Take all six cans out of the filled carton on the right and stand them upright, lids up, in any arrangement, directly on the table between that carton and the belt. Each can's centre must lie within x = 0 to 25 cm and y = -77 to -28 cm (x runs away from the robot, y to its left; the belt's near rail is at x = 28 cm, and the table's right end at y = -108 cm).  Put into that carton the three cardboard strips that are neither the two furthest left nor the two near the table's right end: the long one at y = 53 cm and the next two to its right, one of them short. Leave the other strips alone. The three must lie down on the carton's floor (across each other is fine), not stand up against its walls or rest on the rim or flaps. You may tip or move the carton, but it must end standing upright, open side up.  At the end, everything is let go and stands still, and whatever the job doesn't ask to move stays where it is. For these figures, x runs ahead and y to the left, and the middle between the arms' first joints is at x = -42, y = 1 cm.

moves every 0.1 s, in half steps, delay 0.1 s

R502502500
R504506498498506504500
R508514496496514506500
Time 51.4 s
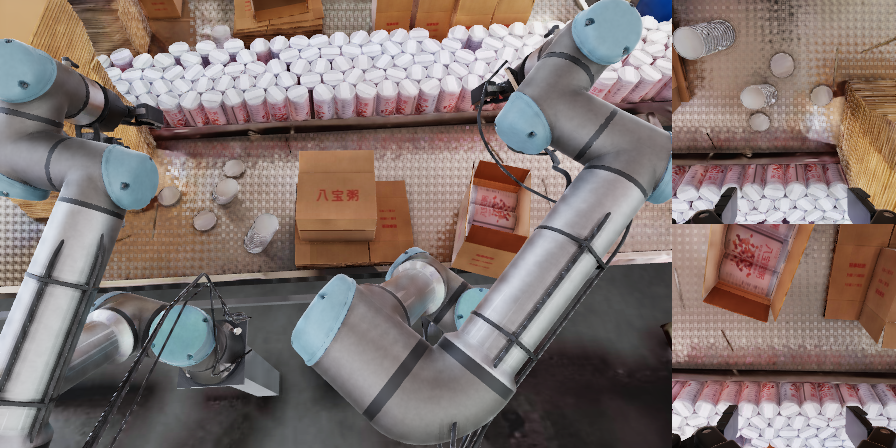C562 R577649398497587549400500494087 L395651390496587549400498496088

R514524493491524512500
R521536489487534515500
R527544486485544519500
R533554482481554523500
R537560478478562527500
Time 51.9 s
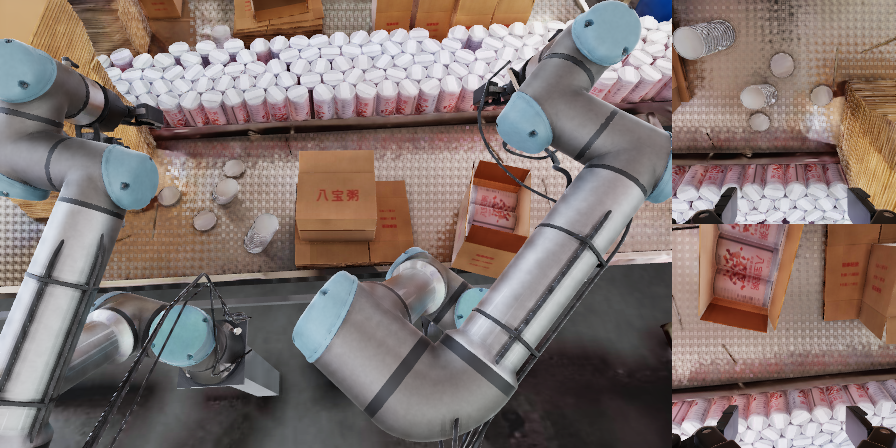C562 R579653397498589545400494507087 L395651390496587549400498496088

R542568474476572529500
R544574470474578529500
R544578466472584528500
R544580462472588528500
R544582460470592526500
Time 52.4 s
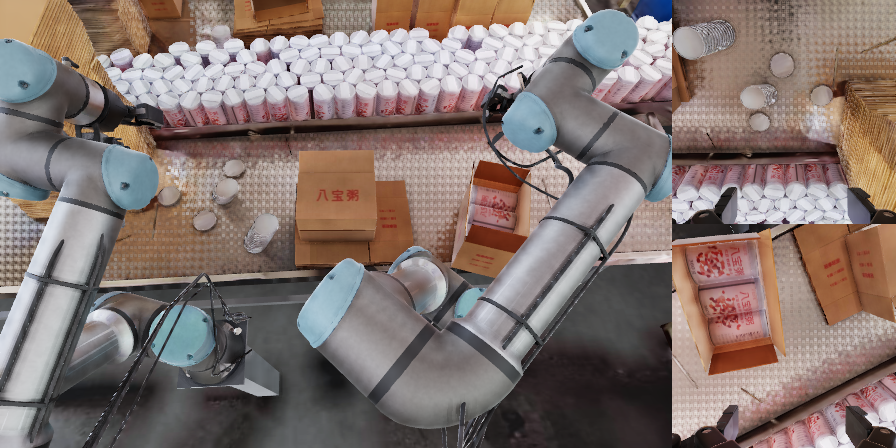C562 R586664393500594533414483549087 L395651390496587549400498496088

R545582456471596524500
R543582454469598522500
R543580450469598520500
R539578450469598516500
R537574448469596514500
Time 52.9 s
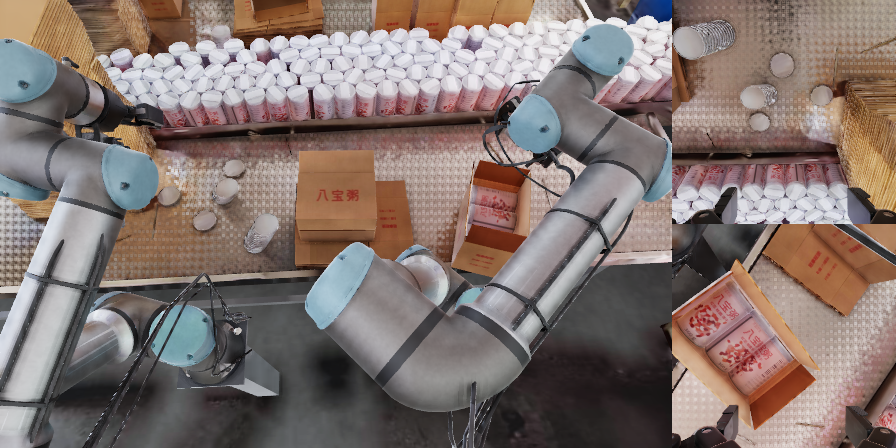C562 R591675387501598519447484583087 L395651390496587549400498496088

R535570448471592510500
R531566450471588508500
R529560452474582505500
R525554453476576503500
R522548457478568501500
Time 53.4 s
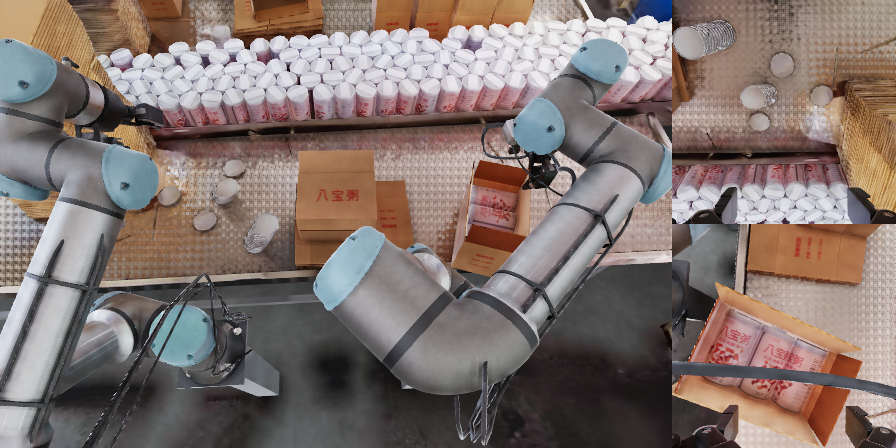C562 R597686379501600503496497600087 L395651390496587549400498496088

R518542463480560501500
R516536467484550499500
R511528475486540499500
R509520480490530499500
R505514488494520500500
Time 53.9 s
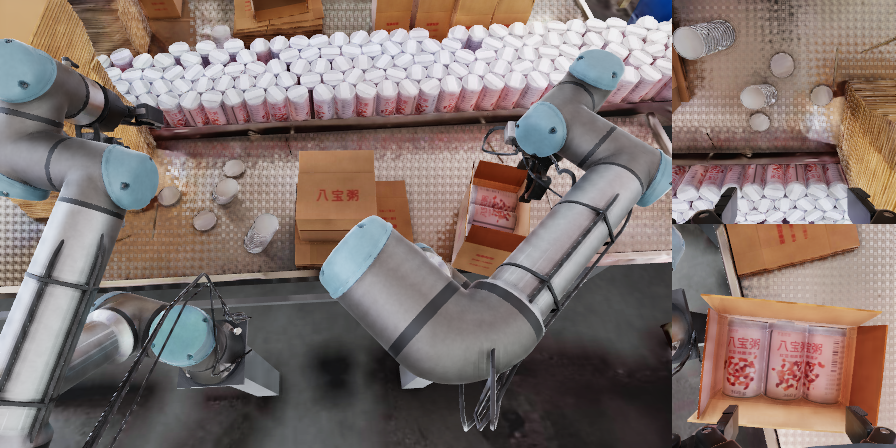C562 R599691374500600494523506597087 L395651390496587549400498496088

R502508492496512500500
R502506496498506500500
R502504498
R500502498
hold
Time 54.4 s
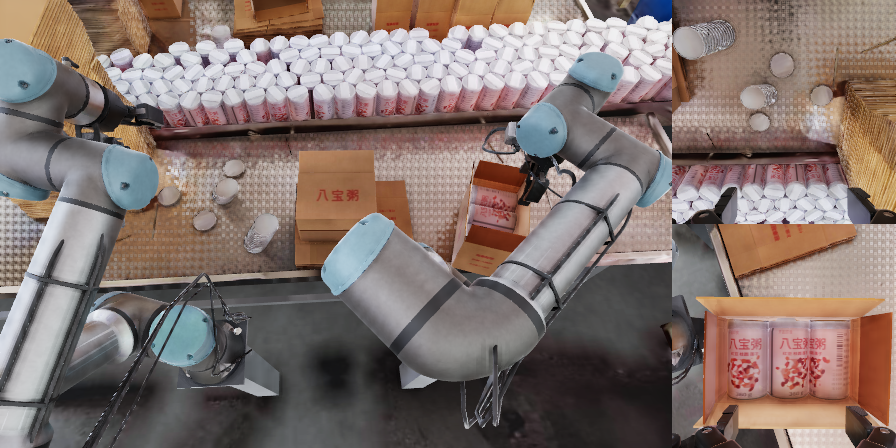C562 R600692373500600492528508596087 L395651390496587549400498496088

hold
hold
R492506502500500500480
R482514505500500500480
R474520507500500500480
R467524508
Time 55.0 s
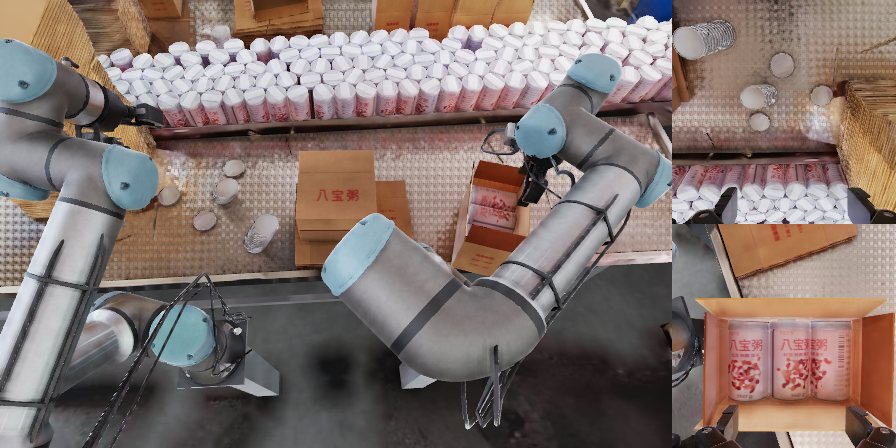C562 R599693373500600492529508595076 L395651390496587549400498496088

R465526510500500500491
R463526510
R463528510
R461528510
R461528510
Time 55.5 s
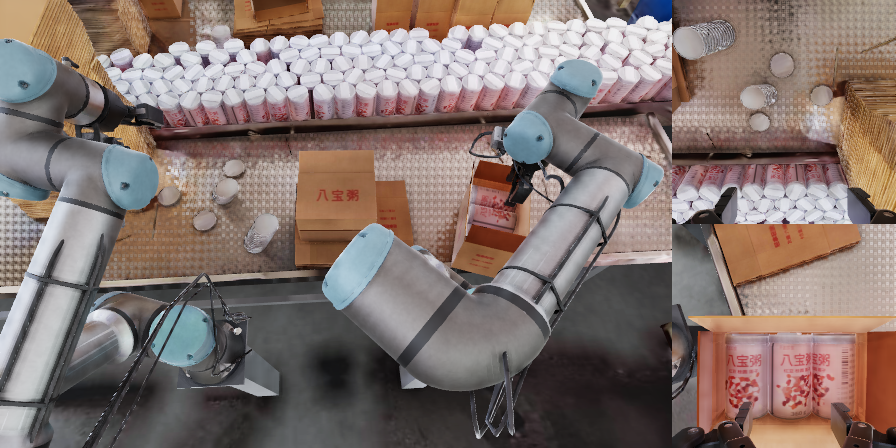C562 R594697374500600491529508595067 L395651390496587549400498496088

R461528510
R461528510
R461528510
R461528510
R461528510
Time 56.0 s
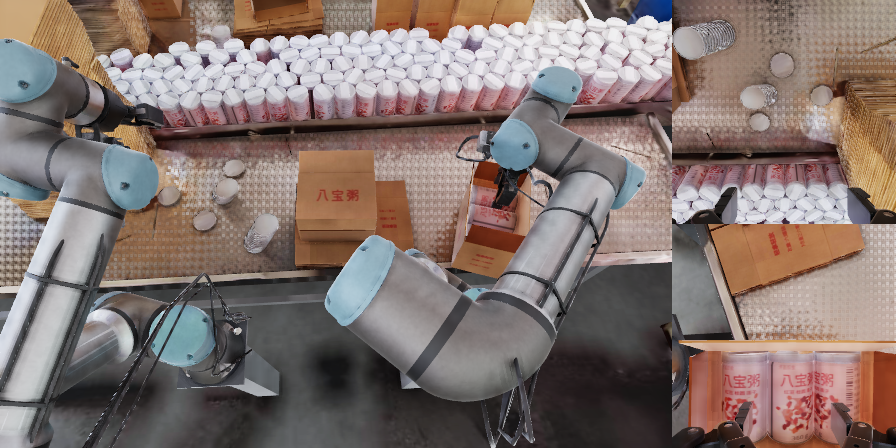C562 R588702375500600491529508595067 L395651390496587549400498496088

R461528510
R461528510
R461524512
R459522512
R459520512
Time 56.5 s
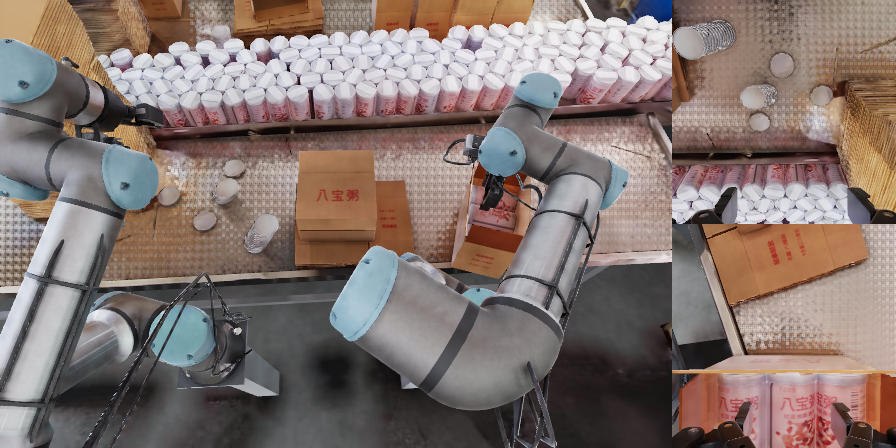C562 R582706377500600491529508595067 L395651390496587549400498496088

R457516514
R457514514
R455512513
R457514514
R457516512
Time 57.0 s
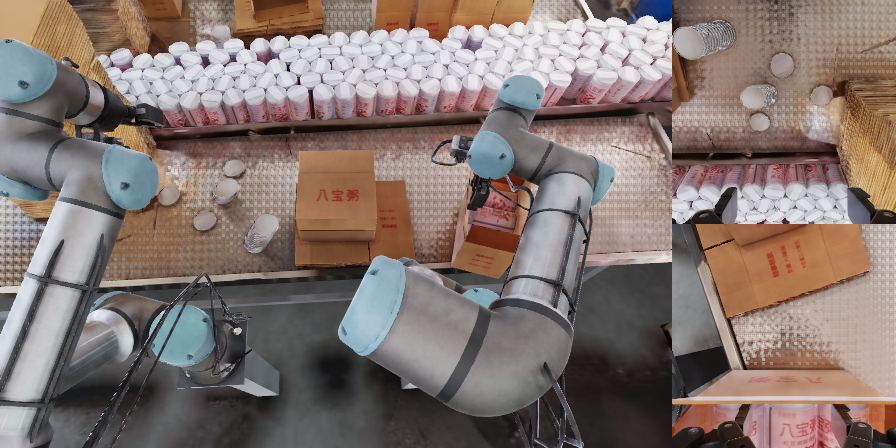C562 R576708378500600491529508595067 L395651390496587549400498496088

R461520510
R465524508
R474522507
R478522507
R480522505
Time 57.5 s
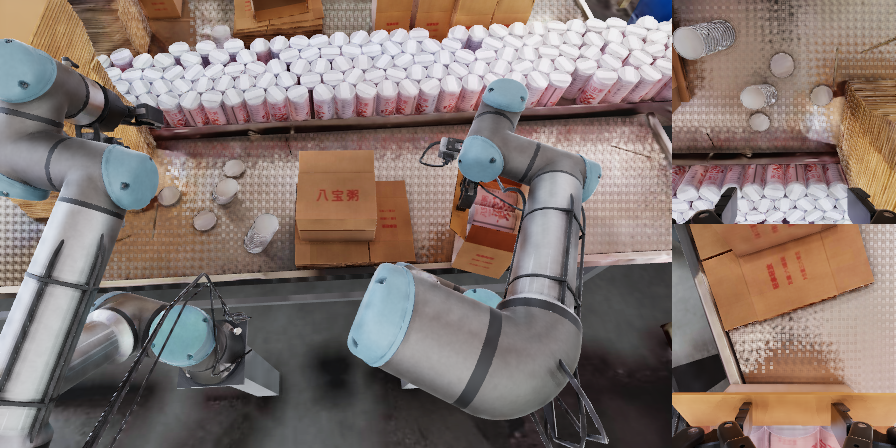C562 R571711380500600491529508595067 L395651390496587549400498496088

R482522505
R486518503
R492506504
R496496504
R502482502
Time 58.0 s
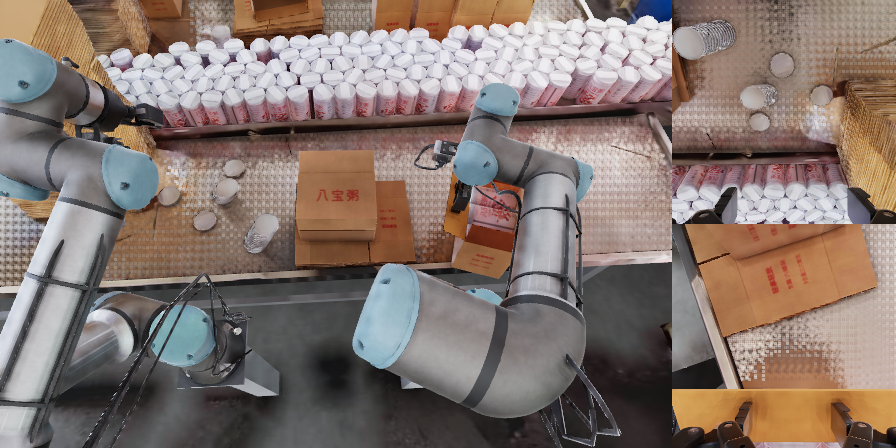C562 R569714380500600491529508595067 L395651390496587549400498496088

R506470502
R510462503
R512456501
R510464501
R506474500
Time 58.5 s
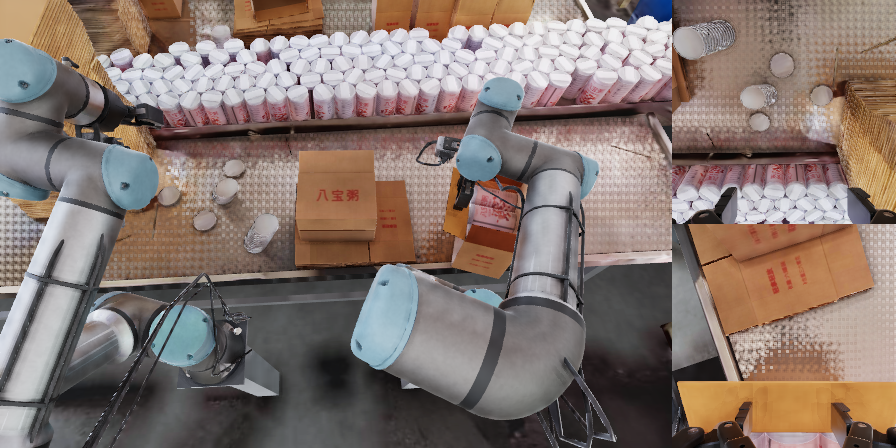C562 R570709380500600491529509595067 L395651390496587549400498496088

R504484502
R502490502
R502494502
R500496502
hold
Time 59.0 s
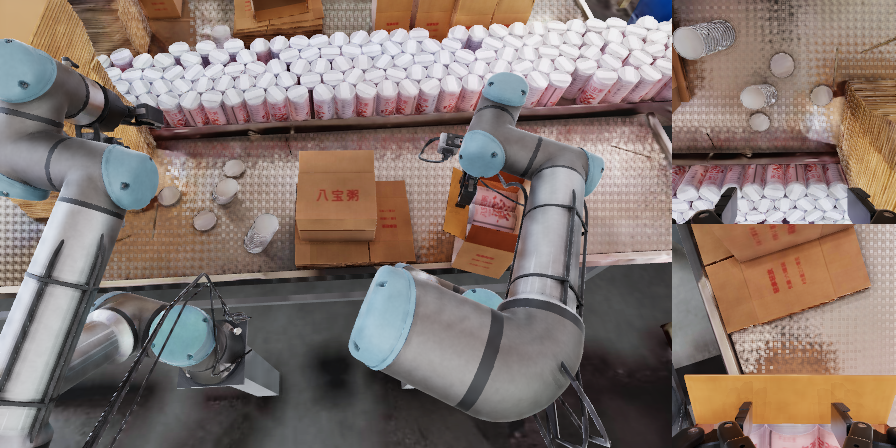C562 R571708380500600491529508595067 L395651390496587549400498496088

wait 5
R528512494
R589536479
R645560456
R657566445
R625552451
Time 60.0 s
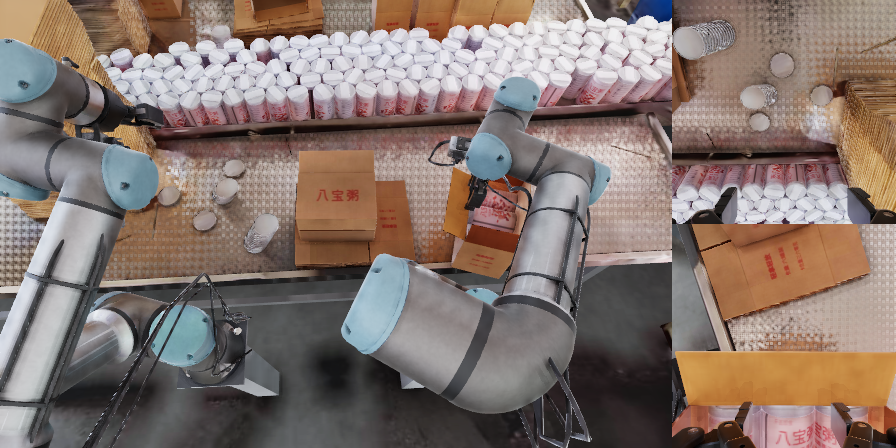C562 R582712378500600492528508596067 L395651390496587549400498496088

R582536463
R545520477
R523510487
R510506493
R504504496
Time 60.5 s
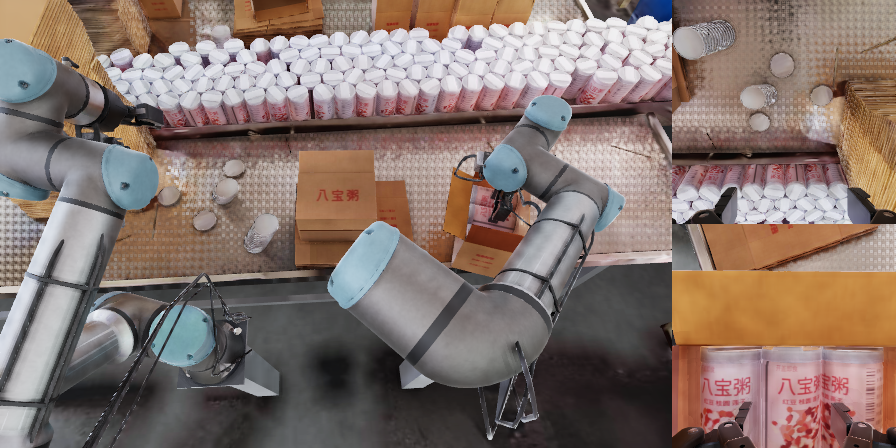C562 R592716373500600492528508596067 L395651390496587549400498496088

hold
hold
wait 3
R500506500504500498492
R500512500508500498492
R500516500510500499492
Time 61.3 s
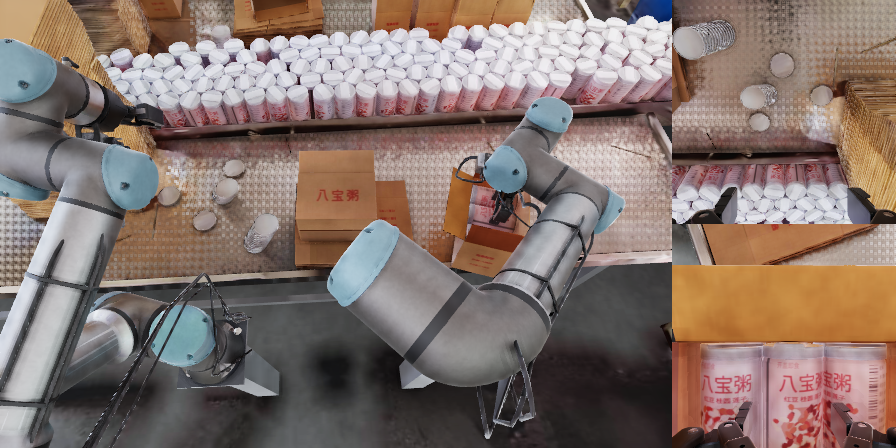C562 R592717373500600492529507596067 L395651390496587549400498496088

R500518500510500499490
R500518498508500498500
R500518498506500498500
R500518498
R500516500
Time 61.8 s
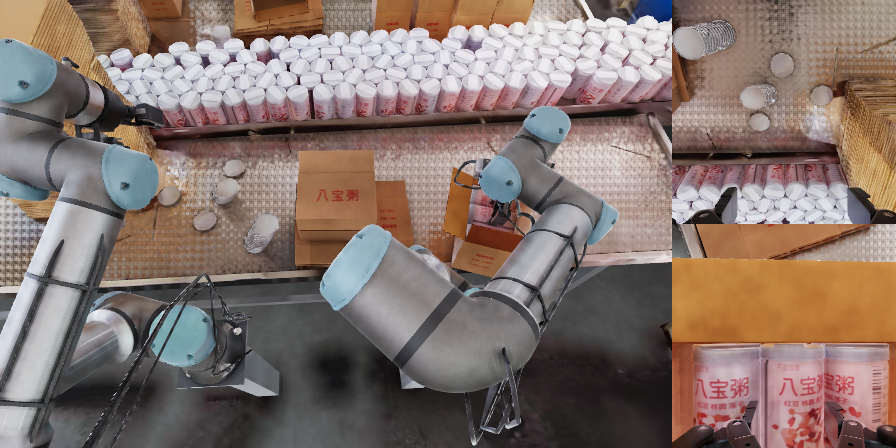C562 R592719373501600496529503596057 L395651390496587549400498496088

R500516500504500500500
R500514500
R500510500
R500510500
R500508500
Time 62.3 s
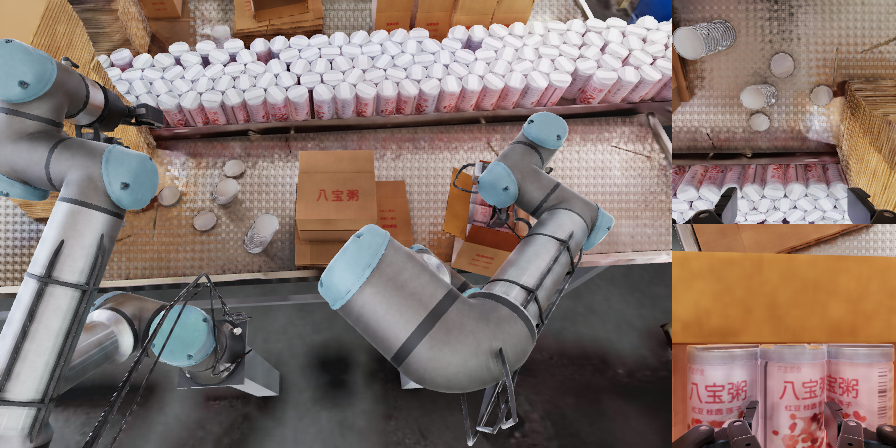C562 R592721373501600498529502596057 L395651390496587549400498496088

R500508500
R500508500
R500508500
R500508500
R500510500
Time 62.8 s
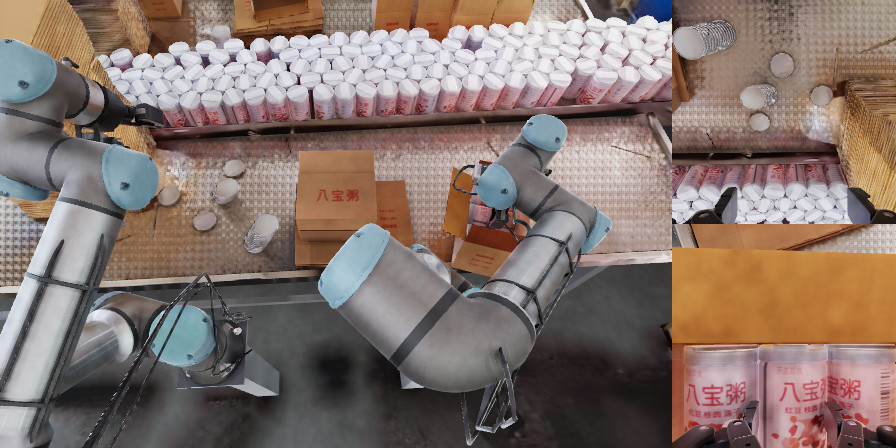C562 R592722373501600498529501596057 L395651390496587549400498496088

R500510500
R500508500
R500508500
R500508500
R500506500
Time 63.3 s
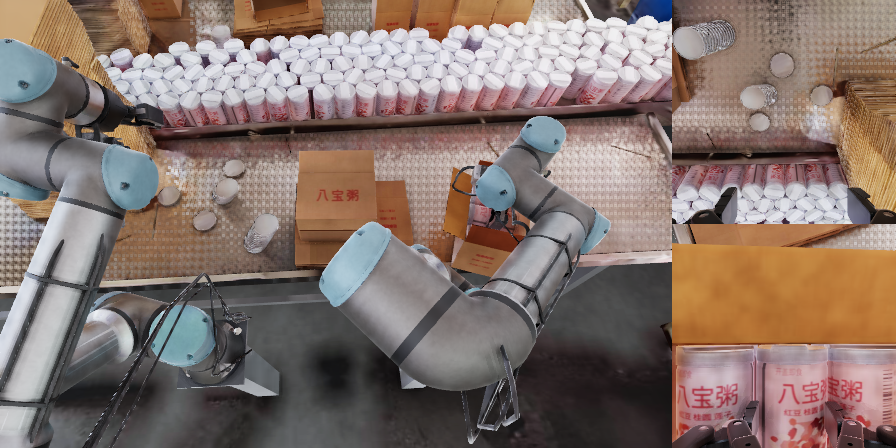C562 R592724373501600498529501596058 L395651390496587549400498496088

R500506500
R500506500
R500504500
R498506500
R498504498
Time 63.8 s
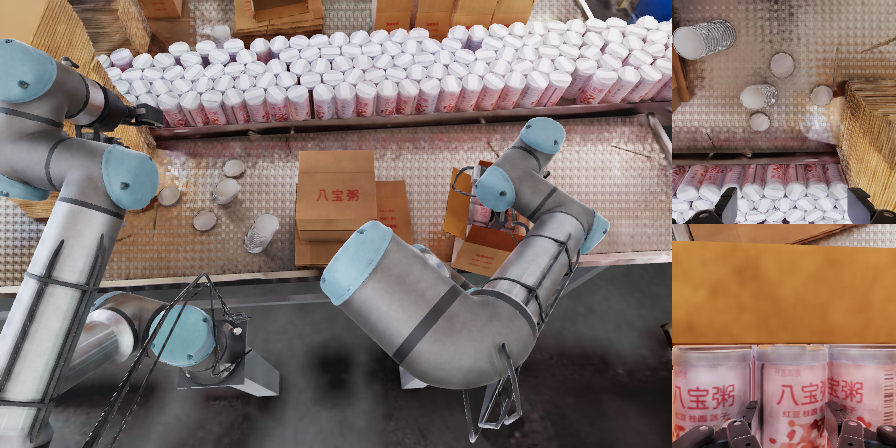C562 R592724373501600498529501596058 L395651390496587549400498496088

R498504498
R498504498500500500460
R498504498500500500460
R498504498500500500460
hold
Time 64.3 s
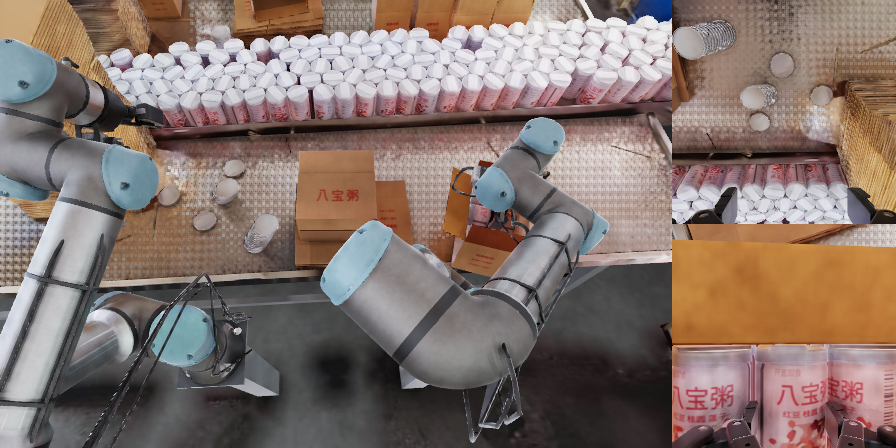C562 R593724373502600499529501596058 L395651390496587549400498496088

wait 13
R498502498
hold
R498502498
R498502498
R498502498
R498500498
R498498498
R498496498
R498494498
R498492498
R498490498
R500488500
R500486500
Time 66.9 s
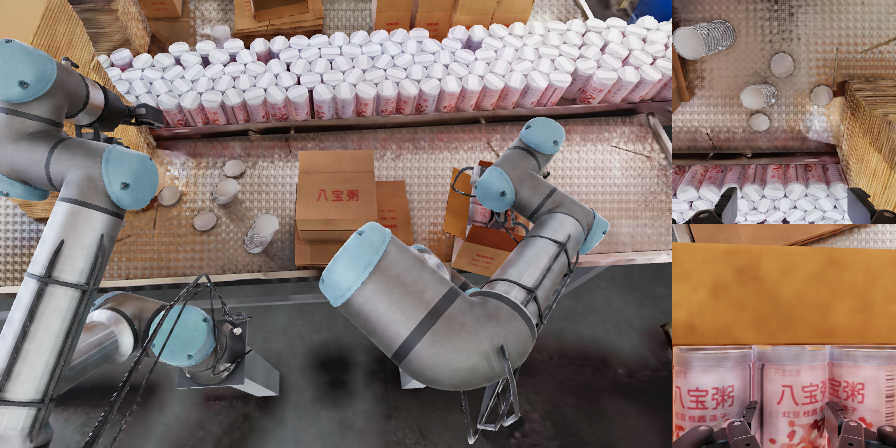C562 R592724372501600498529501596058 L395651390496587549400498496088

R500484502
R502482502
R502484502
R502488502
R502492502
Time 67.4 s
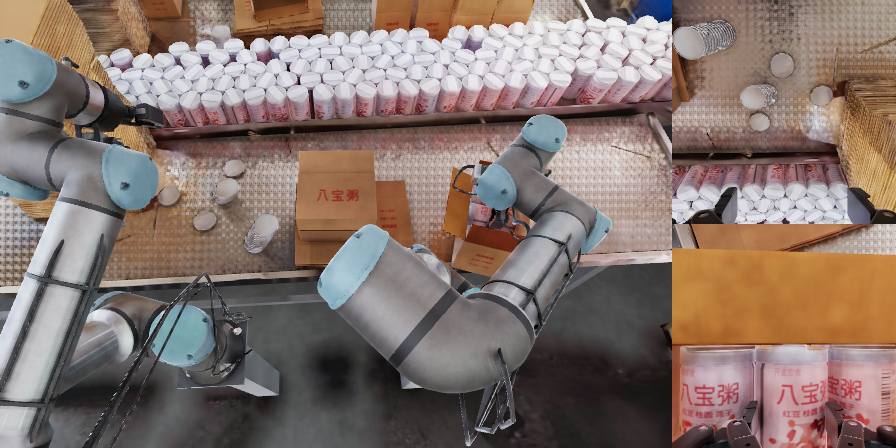C562 R592722372501600498529501596058 L395651390496587549400498496088

R500494502
R500496500
R500496500
hold
R502486502
R502476504
R502466504
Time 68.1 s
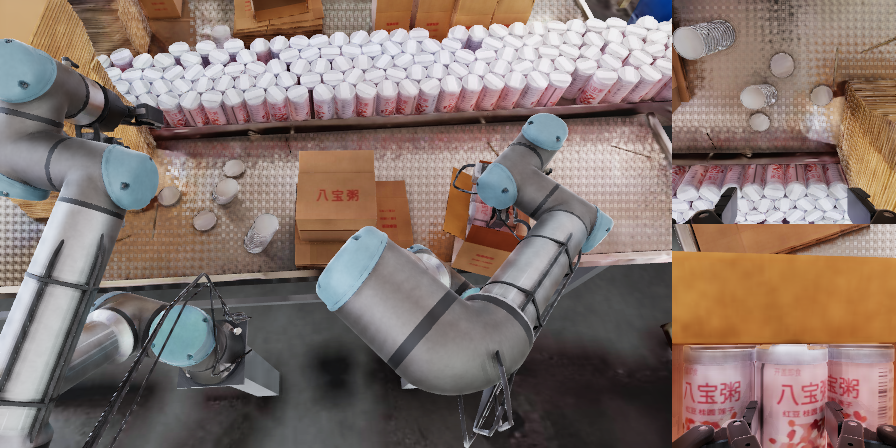C562 R592720373502600499529501596058 L395651390496587549400498496088

R500460504
R500456504
R500456504
R500454504
R500454504
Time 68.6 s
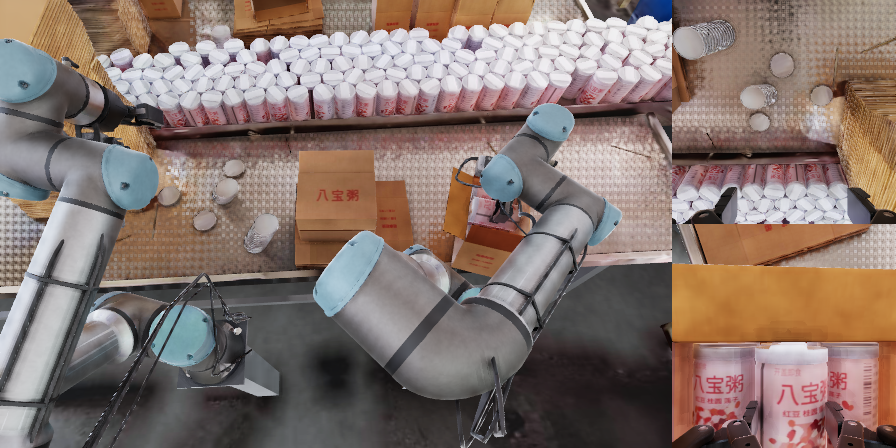C562 R592714373502600499529501596058 L395651390496587549400498496088

R500454504
R500454504
R498456506502500504490
R498456508504500506490
R495456512505502512490
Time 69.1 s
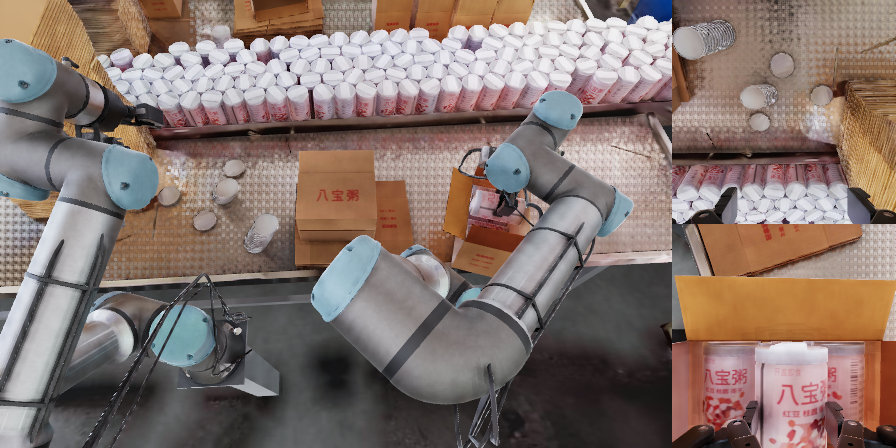C562 R592707374501600499529501596058 L395651390496587549400498496088

R495456514507502514490
R493458516509504521490
R491458518511504523490
R491460520512506527490
R491460522514506529490
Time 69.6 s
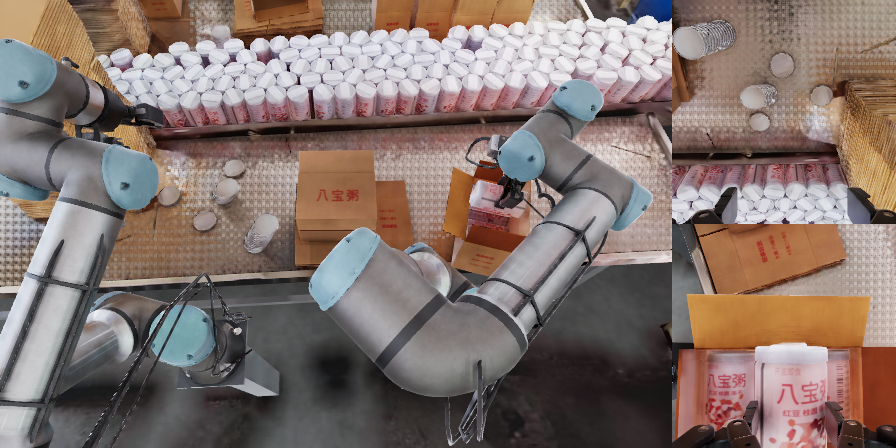C562 R591700376492600503530499595058 L395651390496587549400498496088

R491460522514506529490
R489460521516506529490
R489458521516506529490
R489458521516506529490
R491458524516506531490
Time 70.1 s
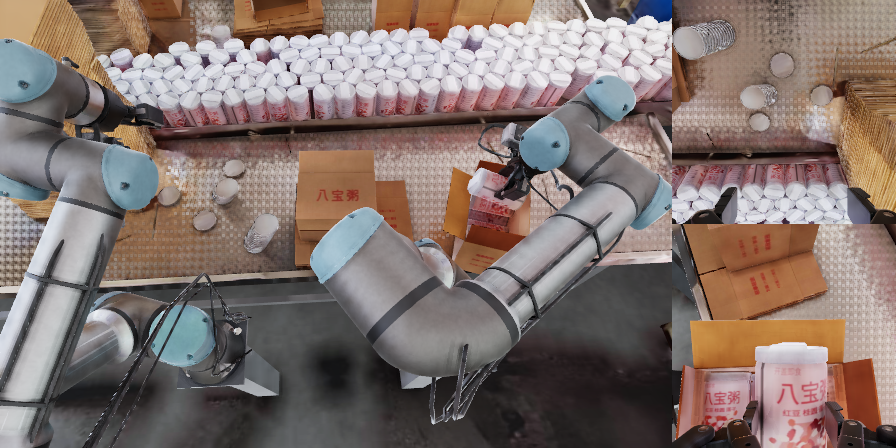C562 R589694379477597512534497594058 L395651390496587549400498496088

R491458524516506531490
R491458524514506531490
R491458524514506531490
R491458524514506529490
R491458524516508529490
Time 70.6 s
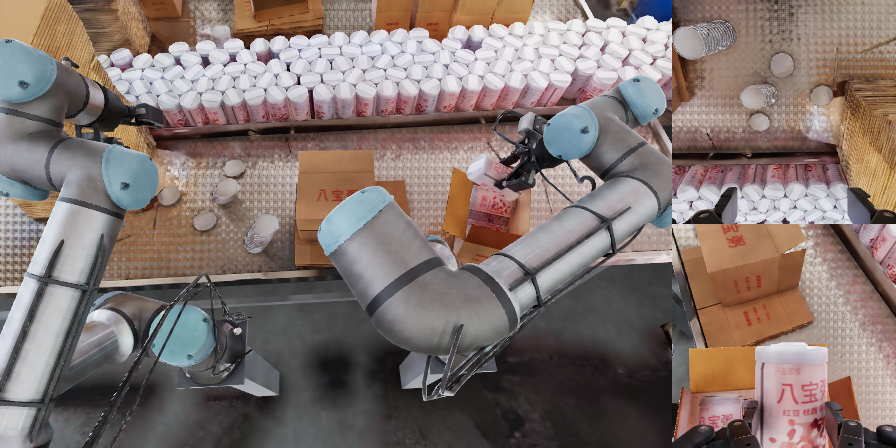C562 R588688383463591520537495593058 L395651390496587549400498496088

R491458522516508529490
R491458522516508531490
R493468518513506523490
R495480512507504516490
R498488508506502508490
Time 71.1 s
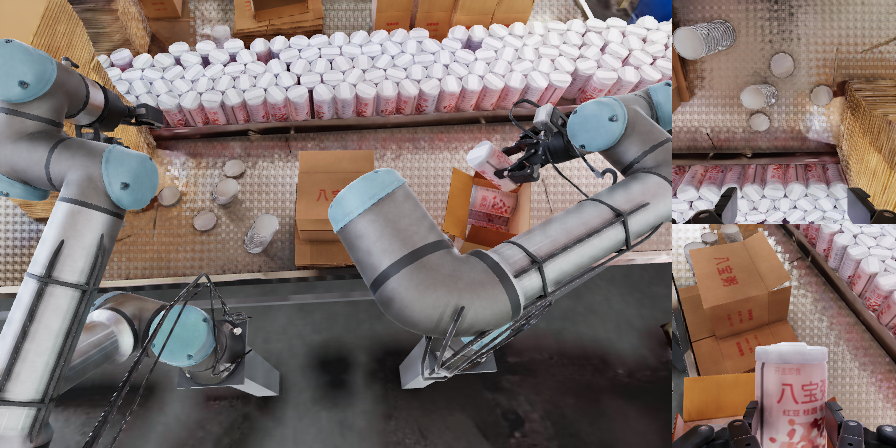C562 R586682386451583528541493591058 L395651390496587549400498496088

R500496504
hold
hold
hold
hold
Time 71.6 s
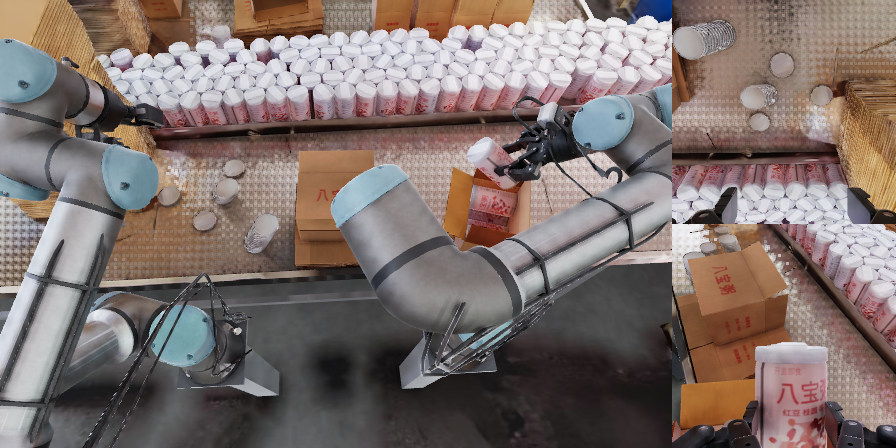C562 R586681386450582529542493591058 L395651390496587549400498496088

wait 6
R498500506500498504490
R495502522503494510490
R487506547511490521490
R479510579520486535490
R472518611527482548490
R466526640533482560490
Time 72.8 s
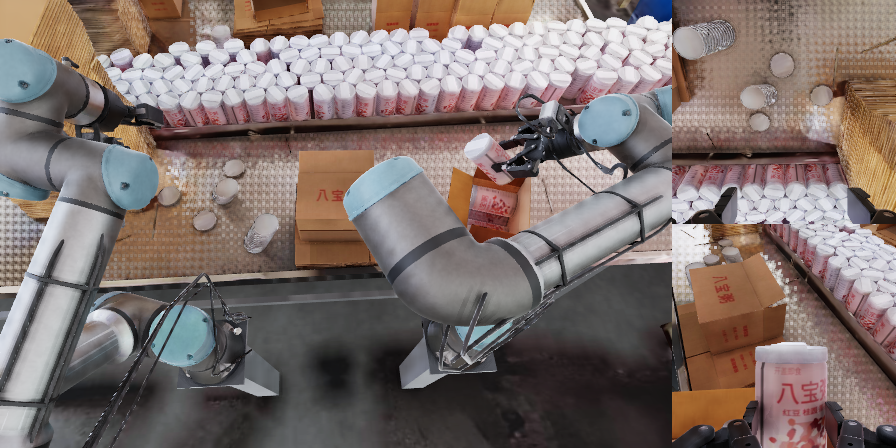C562 R585682391443576530539493592058 L395651390496587549400498496088

R463538664538484568490
R461552684540490574490
R461572700540498576490
R462594708536506576490
R462620708530514574490
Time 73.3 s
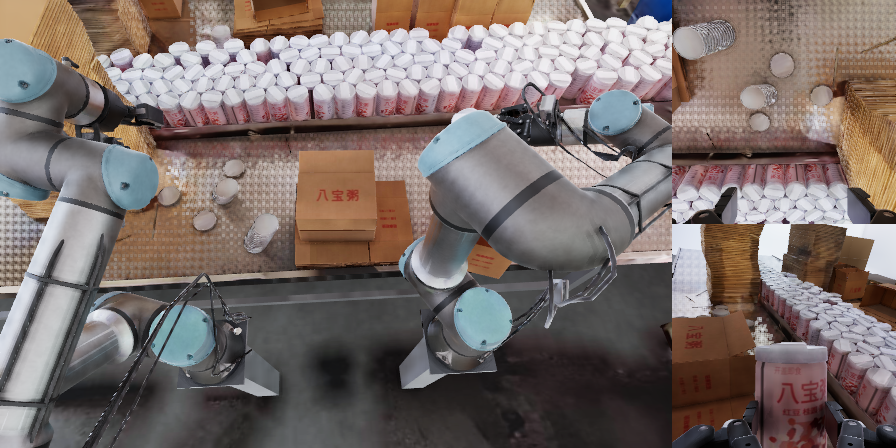C562 R579690419417540538536487592058 L395651390496587549400498496088

R462646702524522567490
R461670690517528561490
R470638641510524543490
R467650622504526534490
R466654604498526528490
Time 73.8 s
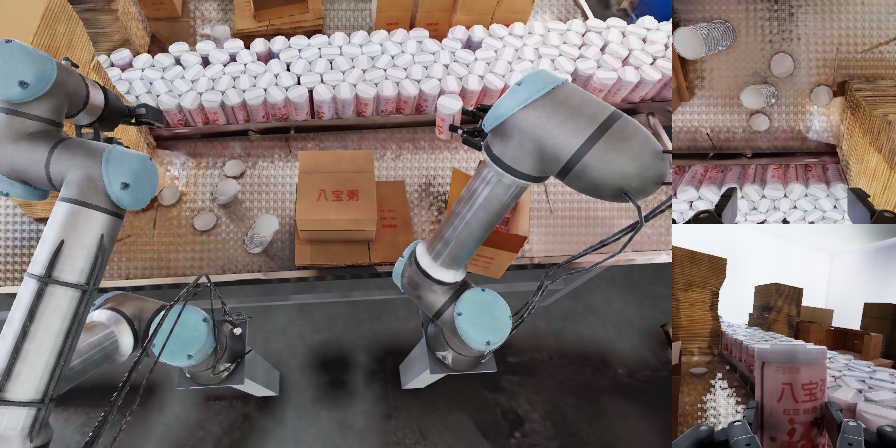C562 R573711446414508550549491587058 L395651390496587549400498496088

R465658592495526524490
R465646578493524520490
R473618557493518514490
R482580537496512508490
R489548521498506504490
